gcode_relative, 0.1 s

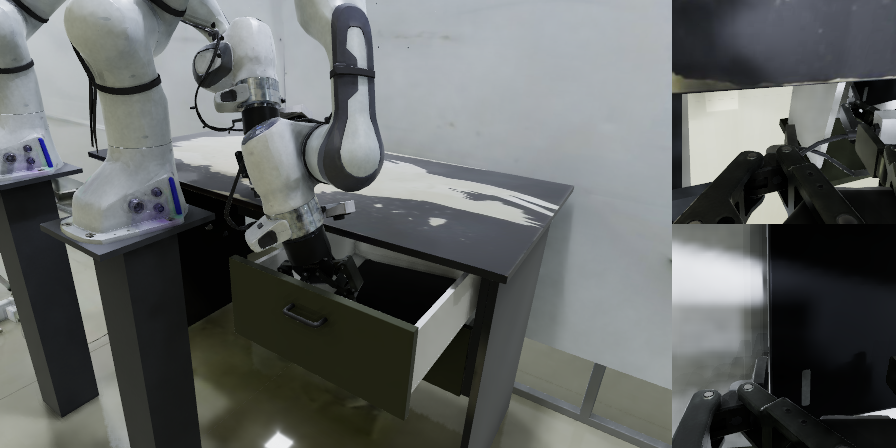R 93 -625 208, 19 -28 -94, 15 -94 31, 86. L 156 -420 373, -26 -34 -91, 10 -94 32, 48. Camera -475 -1017 665, 76 52 -39, 57 -82 3

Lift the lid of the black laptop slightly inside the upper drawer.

T1 G91 G1 X0.0 Y-0.5 Z-2.7 A0.0 B0.0 C0.0 S86.4
T2 G91 G1 X0.0 Y0.0 Z0.0 A0.0 B0.0 C0.0 S47.7
